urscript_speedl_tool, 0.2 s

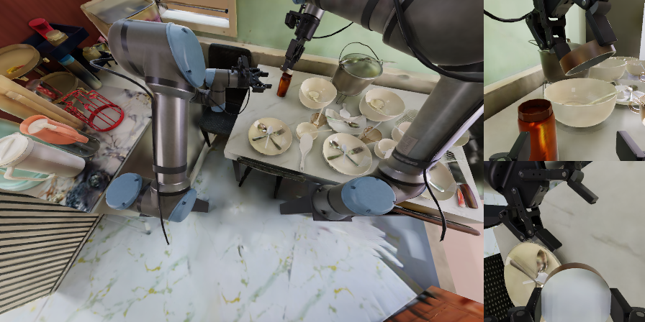R 210 428 649, -34 85 -40, 55 52 65, 62. L 138 494 659, 98 16 15, 14 5 -99, 79. Camera 648, -1 92 38, 100 1 0

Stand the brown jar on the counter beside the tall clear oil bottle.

speedl(in_tool([-0.010, 0.049, -0.005, -0.23, 0.03, 0.01]), a=5) # right
rq_move(114) # right
speedl(in_tool([-0.030, -0.037, 0.033, -0.17, -0.07, 0.02]), a=5) # left
rq_move(25) # left
